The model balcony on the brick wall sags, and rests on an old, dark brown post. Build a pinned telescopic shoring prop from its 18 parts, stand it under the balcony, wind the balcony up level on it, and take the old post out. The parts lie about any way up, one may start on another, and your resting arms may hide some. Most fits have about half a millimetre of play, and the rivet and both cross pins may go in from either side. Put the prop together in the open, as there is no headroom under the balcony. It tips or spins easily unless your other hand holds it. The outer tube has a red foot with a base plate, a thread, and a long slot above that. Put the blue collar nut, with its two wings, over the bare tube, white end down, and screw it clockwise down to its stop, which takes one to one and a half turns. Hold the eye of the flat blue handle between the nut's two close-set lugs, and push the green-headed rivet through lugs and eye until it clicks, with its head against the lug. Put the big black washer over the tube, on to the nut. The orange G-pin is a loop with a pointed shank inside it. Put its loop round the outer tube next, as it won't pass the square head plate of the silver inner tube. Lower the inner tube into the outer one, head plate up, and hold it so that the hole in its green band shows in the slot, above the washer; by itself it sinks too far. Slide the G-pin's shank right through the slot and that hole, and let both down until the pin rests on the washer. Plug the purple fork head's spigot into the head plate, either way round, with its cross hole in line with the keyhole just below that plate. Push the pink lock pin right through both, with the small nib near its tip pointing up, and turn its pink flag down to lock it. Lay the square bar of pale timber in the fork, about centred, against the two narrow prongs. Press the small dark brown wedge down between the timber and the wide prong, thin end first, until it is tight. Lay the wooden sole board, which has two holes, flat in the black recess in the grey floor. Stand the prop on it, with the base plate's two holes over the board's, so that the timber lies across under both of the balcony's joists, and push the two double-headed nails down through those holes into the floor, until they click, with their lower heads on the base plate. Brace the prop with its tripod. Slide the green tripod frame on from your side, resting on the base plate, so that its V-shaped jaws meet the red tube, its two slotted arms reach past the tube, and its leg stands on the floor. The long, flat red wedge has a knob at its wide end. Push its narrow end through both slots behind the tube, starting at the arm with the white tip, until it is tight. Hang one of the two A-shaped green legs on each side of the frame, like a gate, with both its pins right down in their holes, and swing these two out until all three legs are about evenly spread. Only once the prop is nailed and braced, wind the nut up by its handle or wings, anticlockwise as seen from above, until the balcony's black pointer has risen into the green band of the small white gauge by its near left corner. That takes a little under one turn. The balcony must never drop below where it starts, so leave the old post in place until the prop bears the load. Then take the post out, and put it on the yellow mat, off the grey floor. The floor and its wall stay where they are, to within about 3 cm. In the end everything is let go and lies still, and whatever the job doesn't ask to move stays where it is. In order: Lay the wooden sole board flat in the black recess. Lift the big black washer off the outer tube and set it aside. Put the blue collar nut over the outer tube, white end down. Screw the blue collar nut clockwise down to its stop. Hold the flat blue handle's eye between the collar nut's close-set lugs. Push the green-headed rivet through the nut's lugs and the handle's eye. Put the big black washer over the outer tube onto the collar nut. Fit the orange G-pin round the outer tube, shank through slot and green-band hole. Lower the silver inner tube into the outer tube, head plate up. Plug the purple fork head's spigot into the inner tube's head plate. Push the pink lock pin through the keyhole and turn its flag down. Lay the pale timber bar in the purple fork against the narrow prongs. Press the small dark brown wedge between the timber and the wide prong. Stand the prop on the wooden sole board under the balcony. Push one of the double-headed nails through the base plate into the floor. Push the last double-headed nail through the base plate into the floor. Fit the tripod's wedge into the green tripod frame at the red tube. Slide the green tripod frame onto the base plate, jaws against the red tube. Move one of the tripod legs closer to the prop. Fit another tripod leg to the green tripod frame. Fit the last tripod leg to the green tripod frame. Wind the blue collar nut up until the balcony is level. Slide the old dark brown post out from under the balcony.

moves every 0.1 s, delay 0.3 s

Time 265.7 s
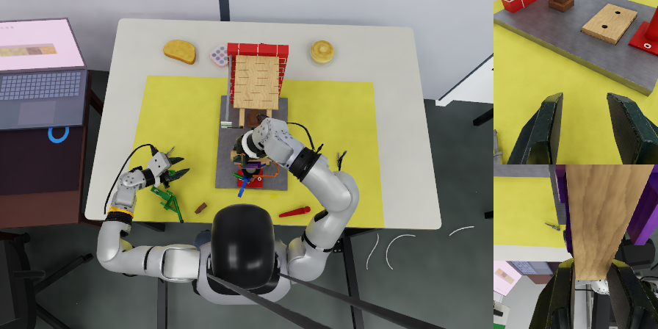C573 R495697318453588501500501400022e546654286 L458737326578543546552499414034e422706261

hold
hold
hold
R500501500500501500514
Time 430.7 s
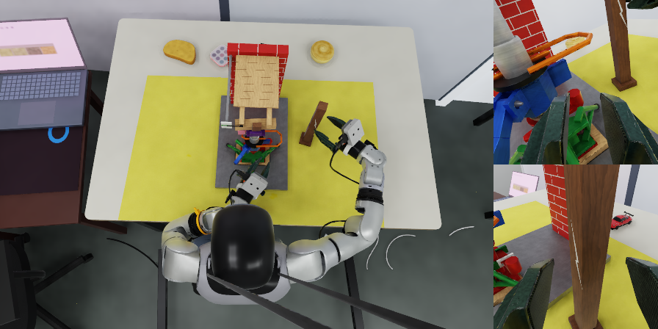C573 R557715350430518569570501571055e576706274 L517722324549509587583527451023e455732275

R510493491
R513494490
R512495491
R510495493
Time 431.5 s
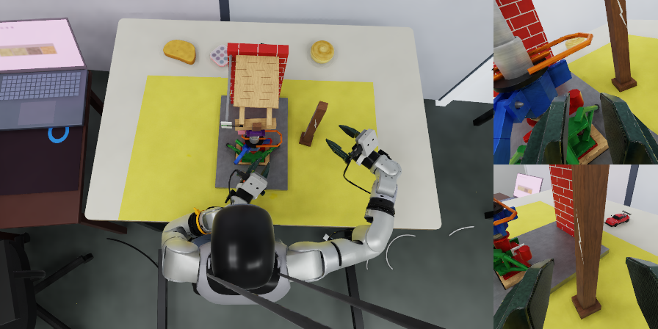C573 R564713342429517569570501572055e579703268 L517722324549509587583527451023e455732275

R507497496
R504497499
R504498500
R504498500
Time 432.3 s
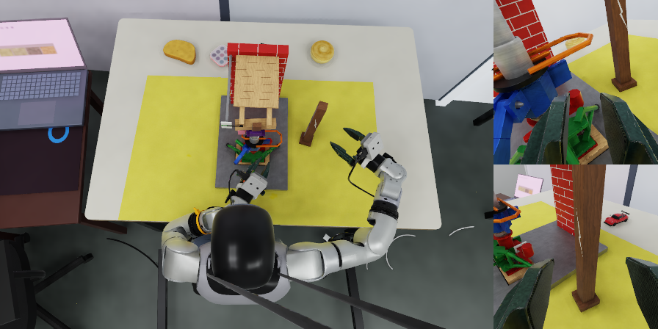C573 R567712340429516569570501572055e579702266 L516722324549509587583527451023e455732275

hold
hold
hold
hold
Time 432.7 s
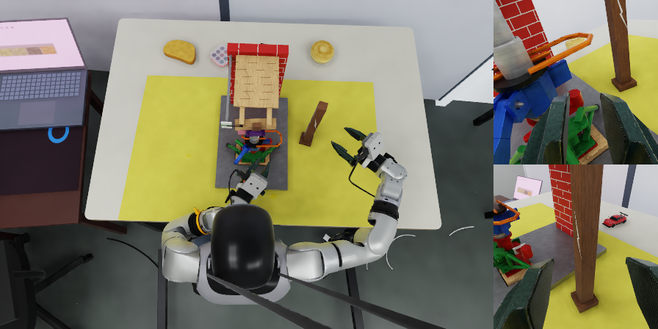C573 R567711340430515569570501571055e579702266 L516722324549509587583527451023e455732275

hold
hold
hold
hold
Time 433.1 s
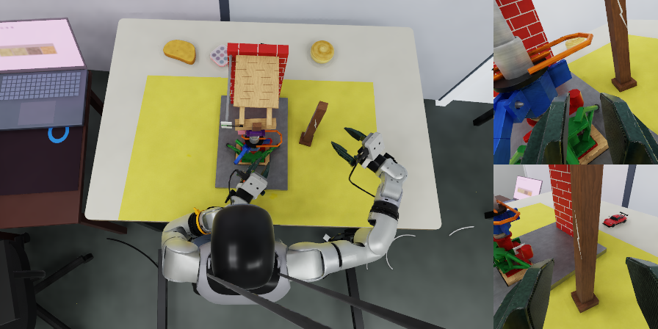C573 R567711340429516569570501571055e579702266 L516722324549509587583527451023e455732275

hold
hold
hold
hold
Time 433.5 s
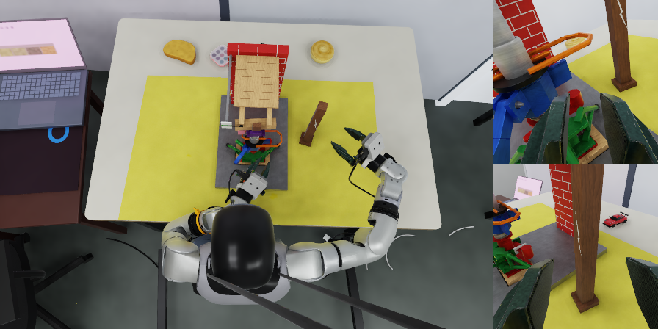C573 R567711340429516569570501571055e579702266 L516722324549509587583527451023e455732275

hold
hold
hold
hold
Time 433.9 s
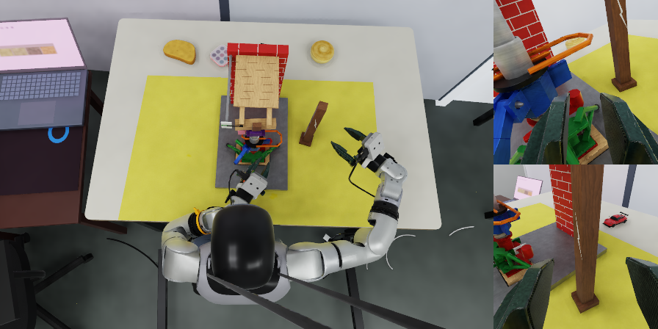C573 R567711340429516569570501571055e579702266 L516722324549509587583527451023e455732275

done
